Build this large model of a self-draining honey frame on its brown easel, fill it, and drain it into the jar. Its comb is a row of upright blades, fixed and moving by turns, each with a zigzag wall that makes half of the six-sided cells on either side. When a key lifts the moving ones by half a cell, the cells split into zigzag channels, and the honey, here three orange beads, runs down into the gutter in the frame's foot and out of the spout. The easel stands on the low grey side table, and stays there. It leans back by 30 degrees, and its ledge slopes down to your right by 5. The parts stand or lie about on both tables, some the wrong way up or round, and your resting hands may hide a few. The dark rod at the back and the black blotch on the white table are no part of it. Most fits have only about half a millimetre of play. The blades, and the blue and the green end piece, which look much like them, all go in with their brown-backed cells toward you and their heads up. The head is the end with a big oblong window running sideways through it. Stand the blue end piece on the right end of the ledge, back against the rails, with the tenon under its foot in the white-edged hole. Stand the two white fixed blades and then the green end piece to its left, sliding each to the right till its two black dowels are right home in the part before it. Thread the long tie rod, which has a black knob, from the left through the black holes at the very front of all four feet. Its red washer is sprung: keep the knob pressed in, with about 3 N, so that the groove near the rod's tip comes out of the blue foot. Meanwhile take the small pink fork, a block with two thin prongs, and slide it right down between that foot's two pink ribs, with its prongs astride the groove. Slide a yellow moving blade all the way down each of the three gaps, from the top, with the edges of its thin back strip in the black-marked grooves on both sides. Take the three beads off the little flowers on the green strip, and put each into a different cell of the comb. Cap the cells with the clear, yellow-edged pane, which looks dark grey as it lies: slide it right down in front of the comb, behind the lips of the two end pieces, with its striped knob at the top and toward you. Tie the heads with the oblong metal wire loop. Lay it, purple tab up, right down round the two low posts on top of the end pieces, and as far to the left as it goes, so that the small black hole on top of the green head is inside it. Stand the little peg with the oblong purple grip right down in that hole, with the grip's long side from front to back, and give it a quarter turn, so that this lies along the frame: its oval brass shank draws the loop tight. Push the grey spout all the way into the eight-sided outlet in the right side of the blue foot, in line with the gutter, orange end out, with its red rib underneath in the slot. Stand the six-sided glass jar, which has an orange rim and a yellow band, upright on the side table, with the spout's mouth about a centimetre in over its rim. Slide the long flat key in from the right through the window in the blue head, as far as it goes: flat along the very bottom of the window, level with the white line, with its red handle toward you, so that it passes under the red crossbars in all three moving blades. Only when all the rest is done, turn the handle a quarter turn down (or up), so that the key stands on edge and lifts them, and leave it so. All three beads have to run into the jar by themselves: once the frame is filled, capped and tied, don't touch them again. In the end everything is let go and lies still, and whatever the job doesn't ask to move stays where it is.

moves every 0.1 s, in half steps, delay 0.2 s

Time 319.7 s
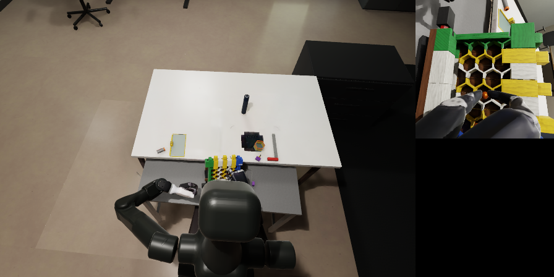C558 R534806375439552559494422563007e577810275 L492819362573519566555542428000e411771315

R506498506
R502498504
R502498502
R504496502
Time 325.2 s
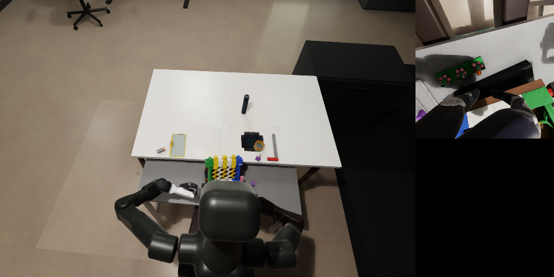C558 R534821351495596526405488527016e612788305 L492819362573519566555542428000e411771315

R502518506503496492500
R505512510503498492500
R500512502502498494500
R498514500502498496500e501486516
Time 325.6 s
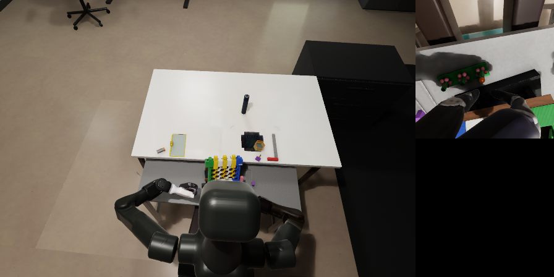C558 R533825351499597526403493523016e612785309 L492819362573519566555542428000e411771315

R496516496500496496500e501484520
R500510504502496494500
R503504510
R500504502
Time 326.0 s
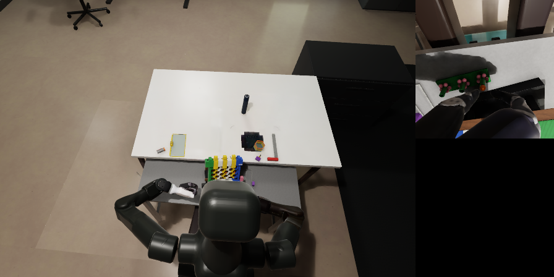C558 R533828350502597526402497520016e611784311 L492819362573519566555542428000e411771315

hold
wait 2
R500508500
R500514502
R502516502
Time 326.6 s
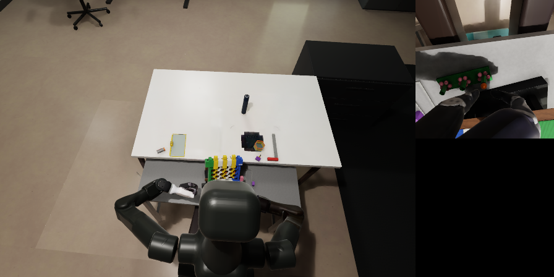C558 R533829351503596526402497520016e611783312 L492819362573519566555542428000e411771315

R500516500
R500514498
R500514498e501494508
R498512500e501492510
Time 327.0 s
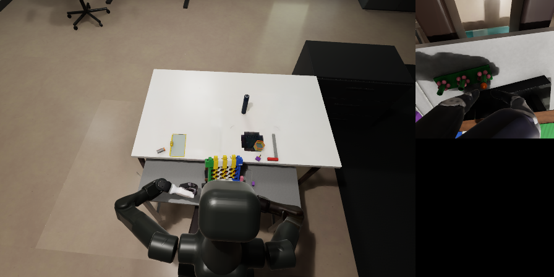C558 R534830352503596527402497520016e611783312 L492819362573519566555542428000e411771315

R500506504
R501498508
R500498502500502500481
R500498502500502500481
